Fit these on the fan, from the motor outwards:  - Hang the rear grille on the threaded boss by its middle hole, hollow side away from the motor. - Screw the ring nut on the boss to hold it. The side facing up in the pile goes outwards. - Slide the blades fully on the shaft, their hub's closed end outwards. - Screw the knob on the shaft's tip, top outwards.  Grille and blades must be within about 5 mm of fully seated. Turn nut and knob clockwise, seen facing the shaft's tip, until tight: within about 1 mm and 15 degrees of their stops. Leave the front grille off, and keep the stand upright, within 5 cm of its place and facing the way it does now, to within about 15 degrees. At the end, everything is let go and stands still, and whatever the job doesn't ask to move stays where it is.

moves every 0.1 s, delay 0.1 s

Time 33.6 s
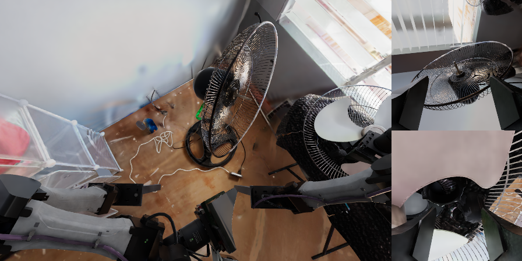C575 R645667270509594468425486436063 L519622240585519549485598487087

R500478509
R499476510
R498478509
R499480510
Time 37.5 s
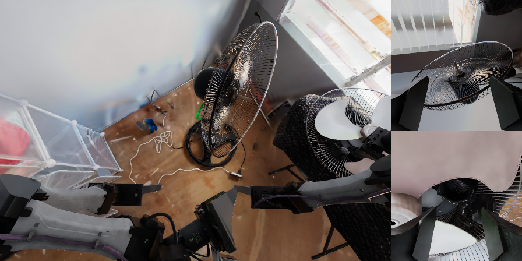C575 R650663272517594471422495437063 L519622240585519549485598487087

R510514494499498498500
R510513495499498498500
R510512495499498498500
R510512495
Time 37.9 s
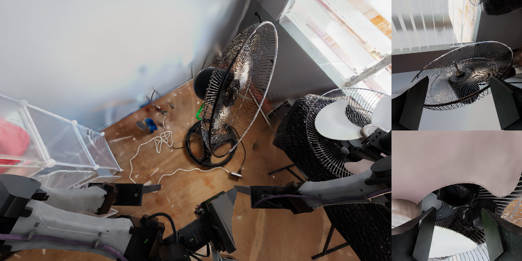C575 R651665271517594471422495437063 L519622240585519549485598487087

R509511496
R509510496
R508509497
R507509496
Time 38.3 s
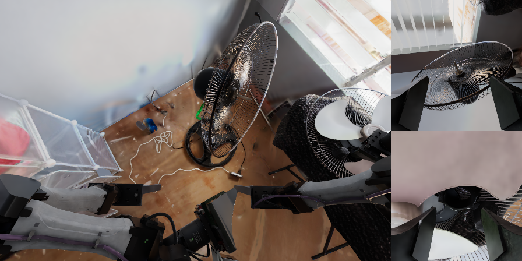C575 R651666271518594472423496437063 L519622240585519549485598487087

R506509496
R506509496
R505508496
R504507498
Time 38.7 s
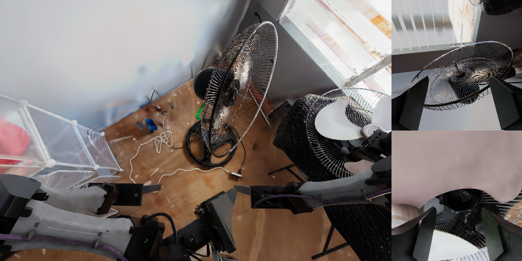C575 R652667271520594471423497436063 L519622240585519549485598487087

R502506498
R500505499
R499502499
hold
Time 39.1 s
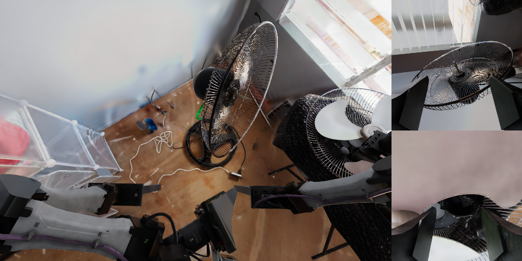C575 R653668270520594470424496436063 L519622240585519549485598487087

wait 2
R499504499
R498508498
R499508498
R501508499
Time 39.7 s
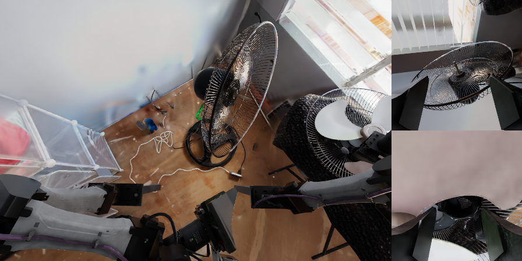C575 R652670270519594470424495436063 L519622240585519548485598487087

R503508500
R503508500
R503508500
R503508500
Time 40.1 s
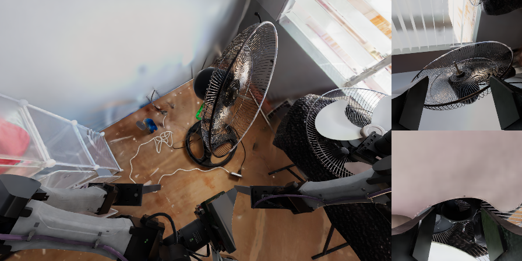C575 R652671269519594470424495435063 L519622240585519549485598487087

R503508500
R503508500
R503508500
R503508500
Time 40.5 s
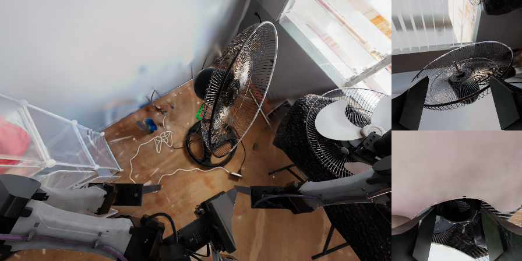C575 R652672269519594470424495435063 L519622240585519548485598487087

R502508500500502499460
R502507500500502499460
R501506499500502500460
R502506499500501500460
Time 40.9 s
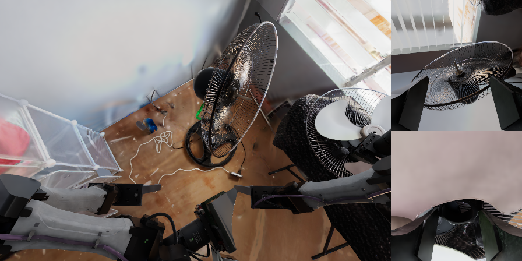C575 R652672270520594471424496435056 L519622240585519548485598487087

R502506499500501500460
R501506498
R500506498
R500505498
R500505498
R500505498
R500505498
R500505498
R500505498
R500505498
R500505498
R500505498
R500505498
R500505498
R500504500
R499503501
R498498505499499501490
R496493509499497501490
R496482514499494502490
R495471517499491503490
R493460519500485503490
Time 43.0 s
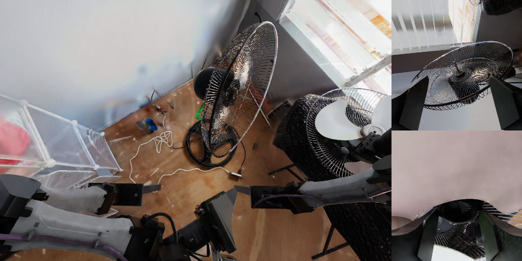C575 R653671271520593470425494434056 L519622240585519548485598487087

R489451518501481503490
R483450516503477502490
R479447517507474500490
R476446519511472497490
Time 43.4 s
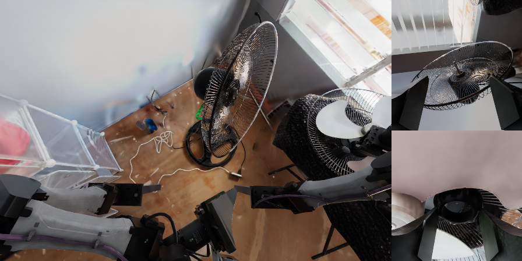C575 R652664276523594473438492422056 L519622240585519548485598487087

R472447520514471496490
R469456520514471496490
R471463523515470496490
R473466526517470495490
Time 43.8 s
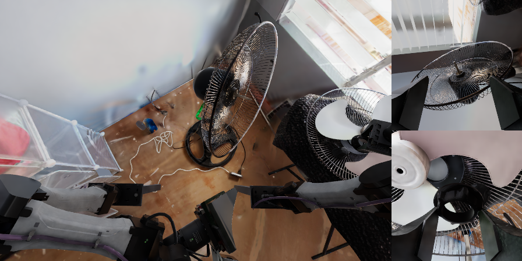C575 R645654279530595487459501409056 L519622240585519548485598487087

R474466527518470493490
R474465528520470492490
R474464529520470492490
R474465529521470492490
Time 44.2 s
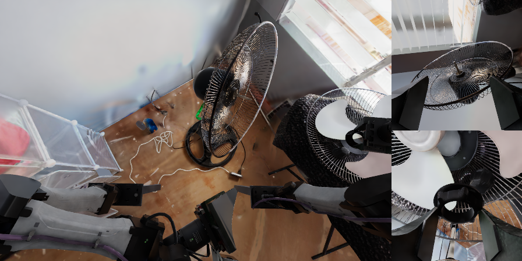C575 R638650283534594506482512402056 L519622240585519548485598487087

R473466530521470491490
R471468529521469491490
R471467530521469491490
R471467530522469490490
